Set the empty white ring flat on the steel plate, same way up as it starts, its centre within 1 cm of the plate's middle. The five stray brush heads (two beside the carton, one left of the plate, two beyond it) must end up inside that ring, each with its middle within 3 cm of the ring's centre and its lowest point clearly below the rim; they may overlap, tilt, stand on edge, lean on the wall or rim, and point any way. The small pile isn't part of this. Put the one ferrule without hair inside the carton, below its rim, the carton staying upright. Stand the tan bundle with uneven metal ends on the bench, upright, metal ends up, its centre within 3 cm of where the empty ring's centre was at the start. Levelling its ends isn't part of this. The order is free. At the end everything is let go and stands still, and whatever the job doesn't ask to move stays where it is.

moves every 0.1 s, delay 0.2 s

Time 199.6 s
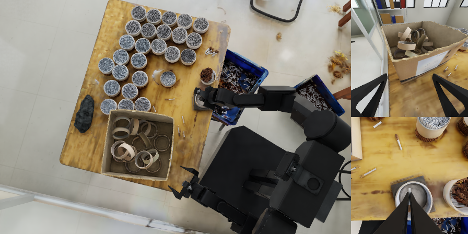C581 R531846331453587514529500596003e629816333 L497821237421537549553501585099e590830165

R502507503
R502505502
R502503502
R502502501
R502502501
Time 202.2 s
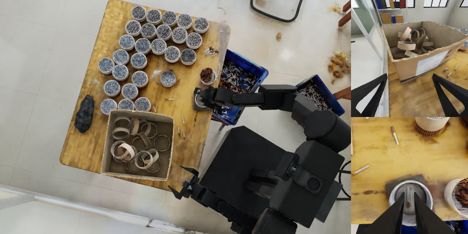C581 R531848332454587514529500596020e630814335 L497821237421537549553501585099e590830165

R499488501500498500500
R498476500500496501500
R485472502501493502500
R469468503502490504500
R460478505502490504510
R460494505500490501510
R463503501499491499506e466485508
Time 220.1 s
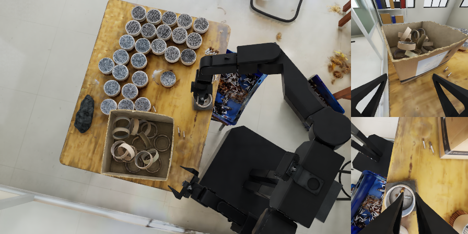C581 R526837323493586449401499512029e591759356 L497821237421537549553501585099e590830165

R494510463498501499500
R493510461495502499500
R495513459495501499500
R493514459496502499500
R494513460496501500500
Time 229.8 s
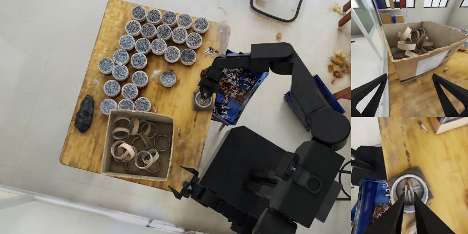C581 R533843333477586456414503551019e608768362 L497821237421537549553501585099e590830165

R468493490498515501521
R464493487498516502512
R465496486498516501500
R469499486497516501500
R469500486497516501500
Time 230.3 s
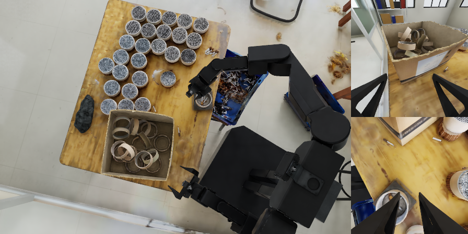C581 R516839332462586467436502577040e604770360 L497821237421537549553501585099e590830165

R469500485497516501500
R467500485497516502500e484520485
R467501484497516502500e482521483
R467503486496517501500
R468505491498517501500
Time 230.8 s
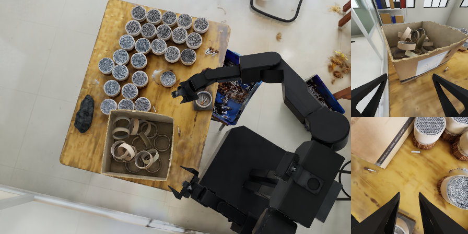C581 R500839327451584478464504593040e596777353 L497821237421537549553501585099e590830165

R467505495498519501500
R469507493498518501500
R469508491498517501500
R482506495499510500500
R485509498500508500500
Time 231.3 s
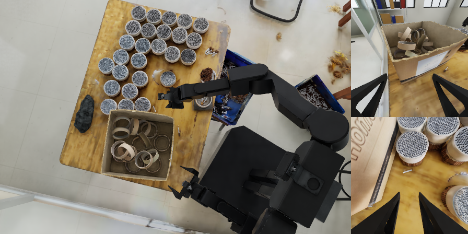C581 R483841323444583492496506600040e585783344 L497821237421537549553501585099e590830165

R484511503500510500500
R484514503500511499500
R485510495499508500500
R492506498499504500500
R496507504500503499500
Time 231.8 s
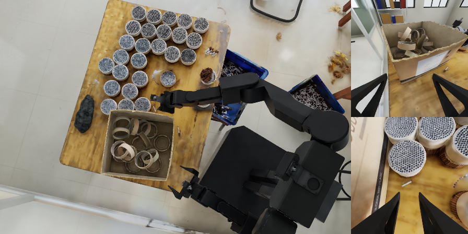C581 R475844321443582500510507599040e577785336 L497821237421537549553501585099e590830165

R496509504500503500500
R496509504500503500500e495505491
R495507498500502500500
R495508497
R496509500500502499500
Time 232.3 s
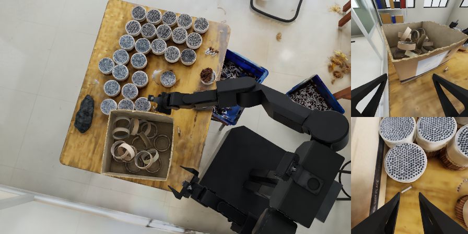C581 R473847321442582502514507599040e574786332 L497821237421537549553501585099e590830165

R497507502500503499500
R498504502
R499501502
R500500502
R500500502
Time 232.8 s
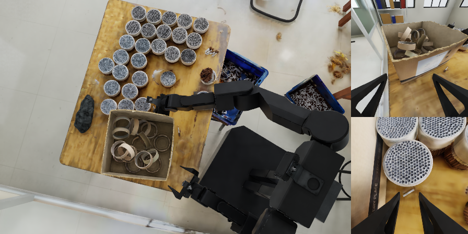C581 R471849321443582503516507598040e572787329 L497821237421537549553501585099e590830165

hold
hold
R500500502
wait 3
R499502500
R498504498
R498505497
R498505496
R499505498
R501507499
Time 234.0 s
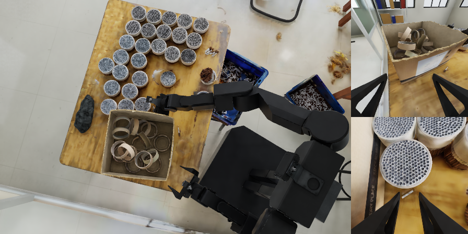C581 R471851321443582504517507598040e571787328 L497821237421537549553501585099e590830165

R501506498
R501507497
R500507496
R501508497
R501507497
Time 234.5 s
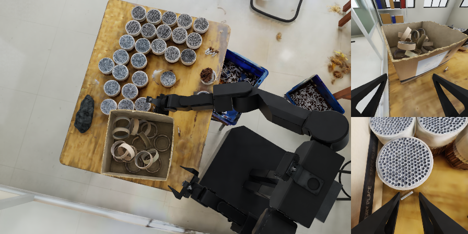C581 R470852321442582504517507598040e571787327 L497821237421537549553501585099e590830165

R502506497
R502506497
R502506497
R502506498
R502506497
R502506497
R502506497
R502506497
R502506497
R502505497500499499490
R502505497500499499490
R502504496499499499486
R502503495499499499492
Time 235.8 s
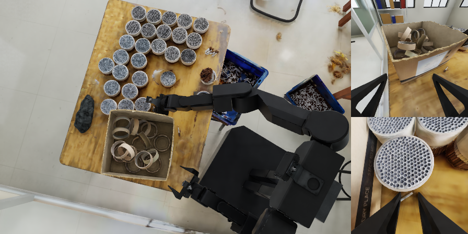C581 R470853322442581504517507598030e570787326 L497821237421537549553501585099e590830165

R501503496
R501504496
R501503496
R501503496
R502503496500500499491
R502503496500500499491
R502503495499499500483
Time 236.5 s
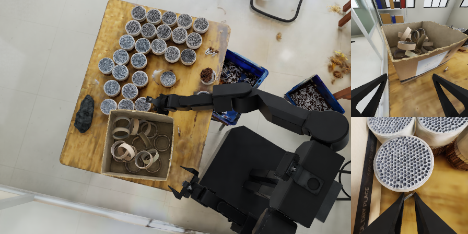C581 R470853322442581504517507598017e570787326 L497821237421537549553501585099e590830165

R503504495499499500488
R504505497
R504506496
R504506495
R504506495
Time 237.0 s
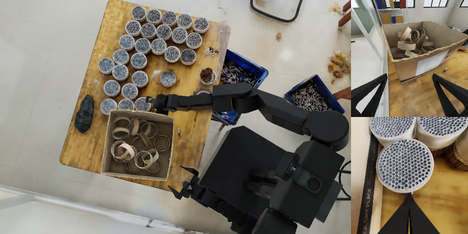C581 R469852321441581504517508598000e570787326 L497821237421537549553501585099e590830165

R504506495
R504506496
R504506496
R504506496
R504506496
R504506495
R504506496
R504506496
R504506496
R504506496
R503502497
R502497498
R502497499500499499524
R501497502501499500524
R500500503501500500518
R500502504
R500504504
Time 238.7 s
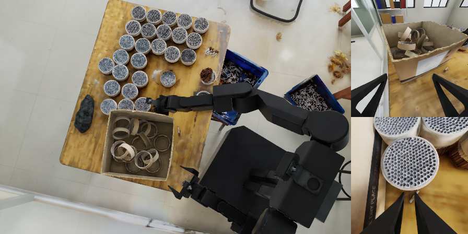C581 R470852320442582503516508598023e571787326 L497821237421537549553501585099e590830165

R500506503
R502507505
R502508505
R503508505
R503507505
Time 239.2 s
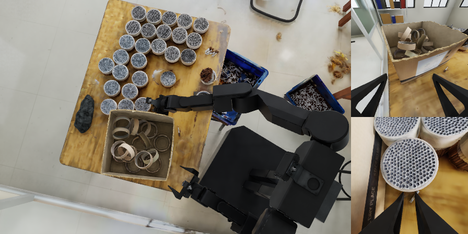C581 R469852320441580503515508598023e571787326 L497821237421537549553501585099e590830165

R504507505
R504507505
R504507505
R504507505
R504507505
R504507505
R504503505
R504498505
R503494504
R501490503
R501491506501501500509
R500491506501503500509
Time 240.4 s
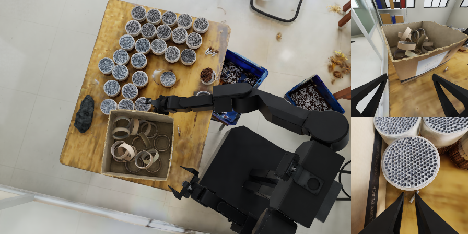C581 R471852320444582503517508598025e571787327 L497821237421537549553501585099e590830165

R499495502500502500505
R497497499
R497500500
R497502501
R497502503
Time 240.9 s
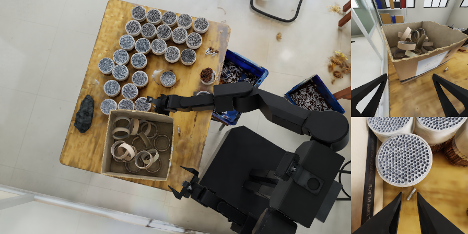C581 R472852321444583504519507598031e571787327 L497821237421537549553501585099e590830165

R497503502
R497503500
R498505501
R499504501
R500505501
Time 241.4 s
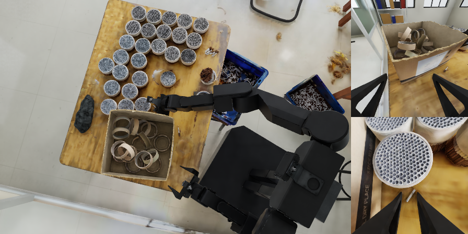C581 R471853322443582504519507598031e571788327 L497821237421537549553501585099e590830165

R500500500
R500500500500500500500
R498496500
R498495501
R498495501
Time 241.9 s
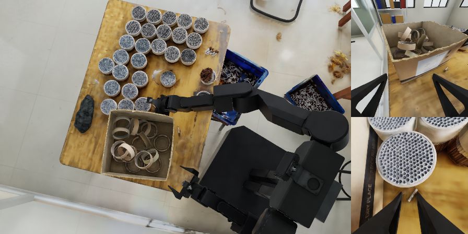C581 R471853321443582504518508598032e571788327 L497821237421537549553501585099e590830165

R497497502500500501487
R496499503500500501487
R497499503500500500475
R498499506501501500483
R498497504501501500495
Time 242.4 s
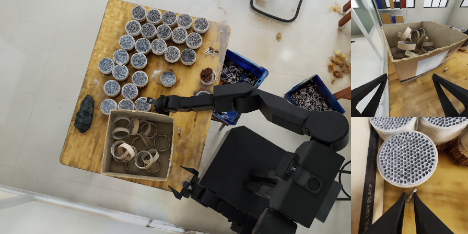C581 R471853321443582504518508598005e571788327 L497821237421537549553501585099e590830165

R499498504
R498498504
R498498504
R499498504
R499498504
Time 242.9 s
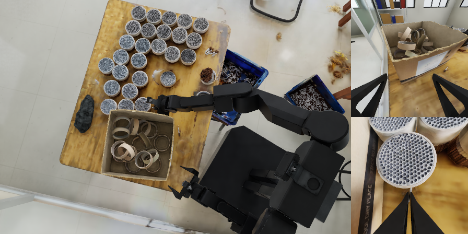C581 R471853321443582504518508598005e571788327 L497821237421537549553501585099e590830165

R498498504
R499498504
R499498503500501500514
R499499503500500500508
R499498503501500500494
R499498504501501500487
R498498503
R498498503
R498498503
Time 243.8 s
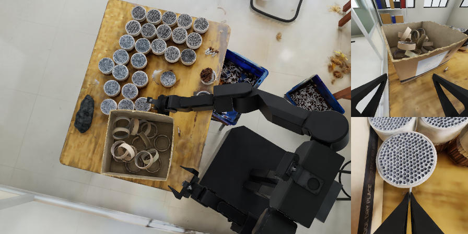C581 R471853321443582504518508598004e572788327 L497821237421537549553501585099e590830165

R499494503
R499489503
R503476505500499500497
R506463506500497501497
R510445512501496503497
R512435511501496503497
R510425508501494504497
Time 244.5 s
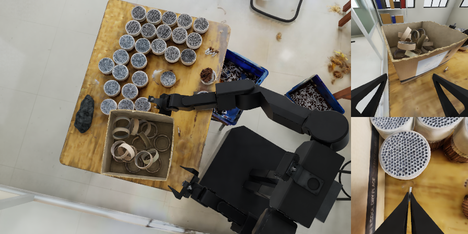C581 R479846323449586503517507598004e577785334 L497821237421537549553501585099e590830165

R506419506501493505497
R504417501502493505497e511476523
R504421495502493504497e507477517
R494434474501490504497
R486444460502489503497
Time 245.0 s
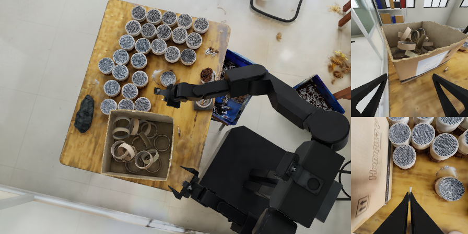C581 R486821324452588499509507599004e582779344 L497821237421537549553501585099e590830165

R482461457502490501497
R481471453502489501497
R484480458502490500497
R488483478502494501497
R487484480502494501497
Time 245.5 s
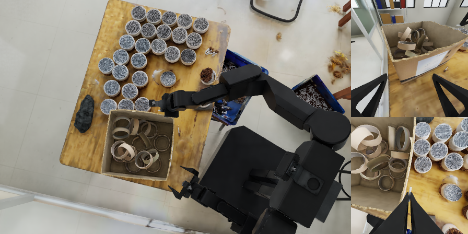C581 R482809305454589492493505600004e575773340 L497821237421537549553501585099e590830165

R486486475503492499497
R483486467503491499497e474475483
R486484474502493500497e480476488
R486487481505493500497
R485493479504492499497
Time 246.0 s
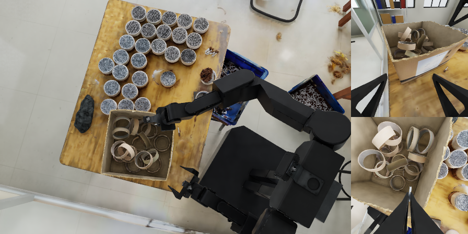C581 R478807290459590488479504598004e567770333 L497821237421537549553501585099e590830165

R485497472504491498497
R486506474503492500497
R488517487502496501497
R492523499502499500497
R496529504e497504493
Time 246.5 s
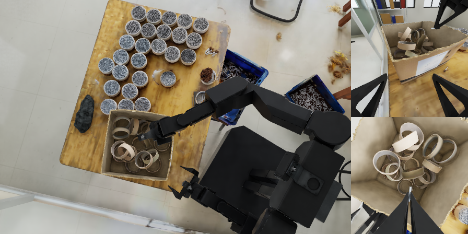C581 R473811278462591486466501594004e560767325 L497821237421537549553501585099e590830165

R498536503e498509493
R498538502
R498525500
R499522501
R496519502
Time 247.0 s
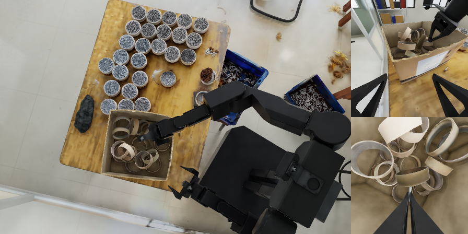C581 R472827279464592486467501594003e559771321 L497821237421537549553501585099e590830165

R498523502
R499522502
R498516502
R497507502
R497505501
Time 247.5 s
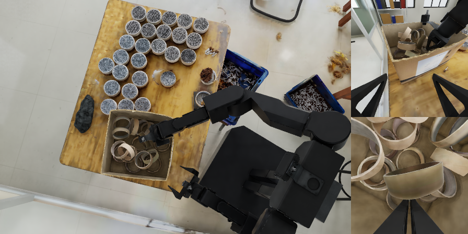C581 R472838280463592486467501594003e559775318 L497821237421537549553501585099e590830165

R497505500
R498507500
R499507500
R498506501
R498506501
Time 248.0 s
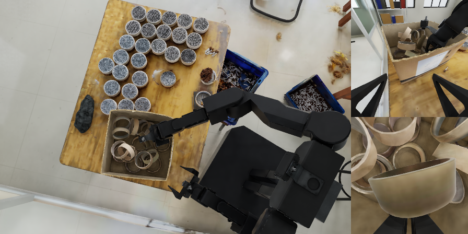C581 R471841280463592486467501594003e558776317 L497821237421537549553501585099e590830165

R498504500
R498501500
R497498499
R497497500
R497497500
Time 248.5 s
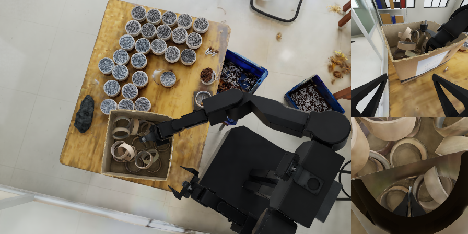C581 R471843280463592486467501594003e558777316 L497821237421537549553501585099e590830165

R497497500
R497497500
R497496500
R497496500
R498497500
R498497500
R498497500
R498496500
R498497500
R498497500
R498496500
R498497500
R498497500
R498496500
R498496500
R498496500
R498497500
R498496500
R498497500
R498496500
R498496500
R498497500500499500514
R498496500500499500510
R497496501501501501507
R497496501
R498496500
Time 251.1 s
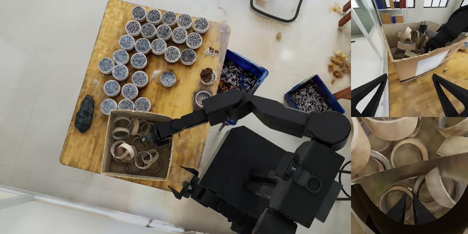C581 R471843280463592487467500594013e558777316 L497821237421537549553501585099e590830165

R498497500
R498482501
R498468501
R496449498
R491432505500499503500
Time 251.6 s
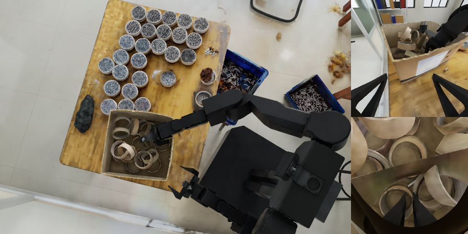C581 R473842279466593488467500594013e558775317 L497821237421537549553501585099e590830165

R488422506499499504500
R490424503499499505500
R501434503499496506500
R510442506498493507500
R522460512497491509524
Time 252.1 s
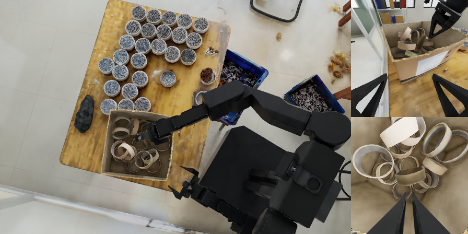C581 R472813280464592487464500593013e560766326 L497821237421537549553501585099e590830165

R529473514497488511524
R527484509498489509514
R529489506496490508500
R534494503495488508500
R534495505495489507500
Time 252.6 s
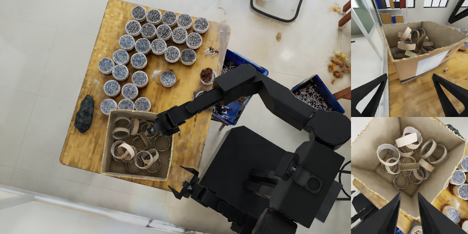C581 R482803286455587478450496587036e571764340 L497821237421537549553501585099e590830165

R533496512496491506500
R534494509495490507500
R538495508495490507500e540514522
R538499511495491506500e542514520
R537500509494491506500
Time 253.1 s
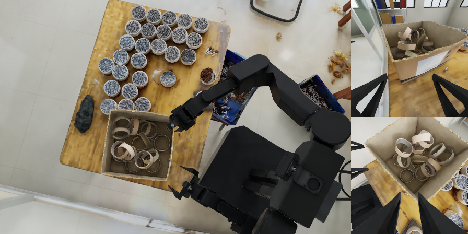C581 R499803290452579463435496576036e587768351 L497821237421537549553501585099e590830165

R537501512495491506500
R524498510497495504500
R518510508497496503500
R517518503495492505500
R517524507496495502500
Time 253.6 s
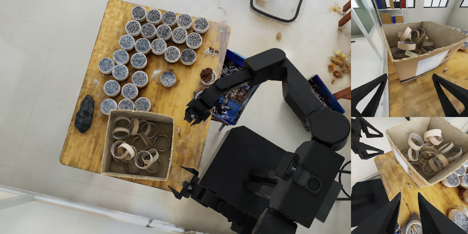C581 R514806293452570447423496564036e603773358 L497821237421537549553501585099e590830165

R505530513499499500500
R493531508499499502500
R489536503497499501500e493520489
R494527500e495517491
R491525501498500499500
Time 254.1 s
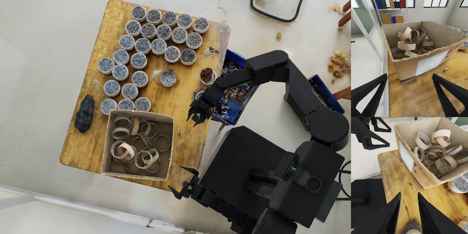C581 R515819295453566442419494559036e605778357 L497821237421537549553501585099e590830165

R484523502
R481532501498500500500
R490524499
R491525503
R491524501500500500500
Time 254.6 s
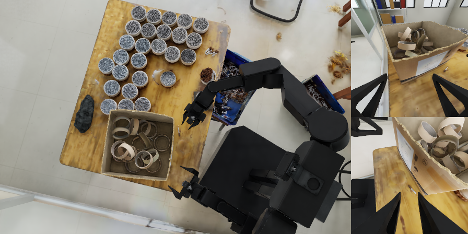C581 R509831293454564439418495557036e600784352 L497821237421537549553501585099e590830165

R490527500499500499500
R493523497
R494519501499500499500
R497511503
R497510503
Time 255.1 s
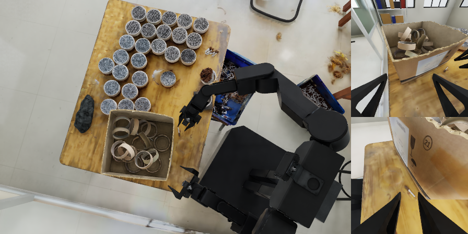C581 R505841293454563437417495556036e595787348 L497821237421537549553501585099e590830165

R497509500
R497510499
R498509499500499500500
R498509500
R498510501
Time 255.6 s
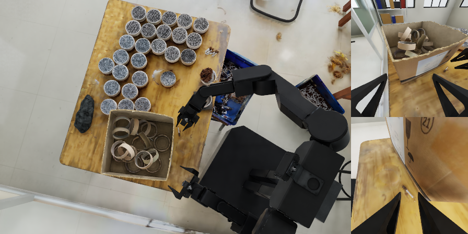C581 R504844293454563437417494555036e592788346 L497821237421537549553501585099e590830165

R498507500
R499505500
R500503500
hold
hold
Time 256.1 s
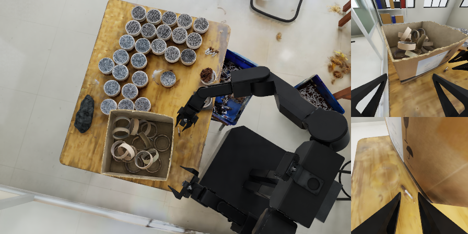C581 R503847293454563437417495555036e591788344 L497821237421537549553501585099e590830165

hold
R501504497499499499500
R502507494
R501507496
R501506498
R500506501
R499506501
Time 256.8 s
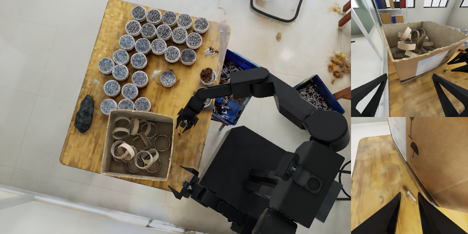C581 R503849291456563436416496554036e590789343 L497821237421537549553501585099e590830165

R500506500
R500505500
R500504501
R500504501
R500504501
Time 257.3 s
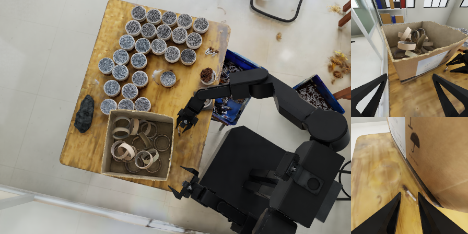C581 R503851291455563436416496554036e590789343 L497821237421537549553501585099e590830165

R501504500
R501504500
R500503500
hold
hold
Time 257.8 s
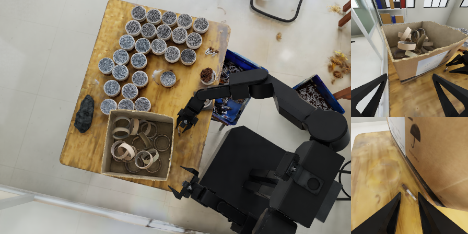C581 R503853292455562436416496555036e589790342 L497821237421537549553501585099e590830165

hold
R500502500500500500484
R500502500500500500484
R500502501500501500472
R500502502500501500482
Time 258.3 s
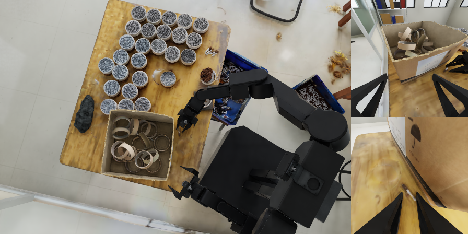C581 R503853291455562435416496554013e589790342 L497821237421537549553501585099e590830165

R501502502501501499494
R501502502
R501501502
R501501502
R501501502
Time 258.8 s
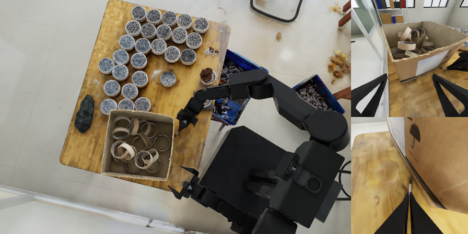C581 R503853291455562436416496555003e589790342 L497821237421537549553501585099e590830165

R501501502
R501501502
R501501502
R501497502
R501492502
R506482506501503499498
R511471509502506499498
R519468518502509500498
R523469521502511500498
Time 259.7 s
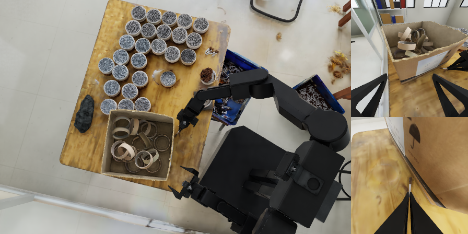C581 R505850293455567441419497559003e593790344 L497821237421537549553501585099e590830165

R521474516501509500498
R522478515501508499498
R522480521502511498498
R521482519502509499498e534500510
R523485521501510498498e534500508
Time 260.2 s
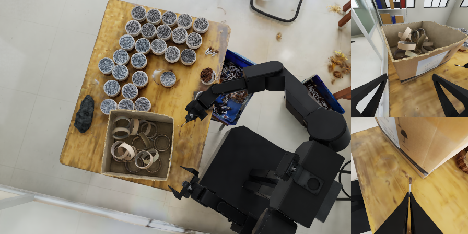C581 R514843304448573456433498574003e609789352 L497821237421537549553501585099e590830165

R522485522501512498498
R520484517501508499498
R522486522501510498498
R523488524502513497498
R521489518501509498498
